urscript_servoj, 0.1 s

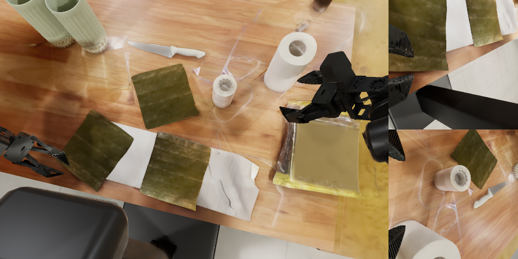R joints 76 -103 -69 -95 -53 20 52, 494 -323 180, 25 59 -77, 92 -39 0, 95. L joints 60 66 30 -107 16 -32 -77, 151 306 58, -24 -70 -68, -94 34 -2, 29. Camera 184 -157 853, 22 9 -97, 22 -97 -4
servoj([1.3307, -1.7961, -1.2040, -1.6542, -0.9295, 0.3449, 0.9140]) # right
rq_move(0) # right
servoj([1.0433, 1.1506, 0.5216, -1.8717, 0.2824, -0.5593, -1.3377]) # left
rq_move(177) # left

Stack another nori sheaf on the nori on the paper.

rq_move(1) # right
servoj([0.9818, 1.1920, 0.3982, -1.7923, 0.2594, -0.6127, -1.2799]) # left
rq_move(174) # left
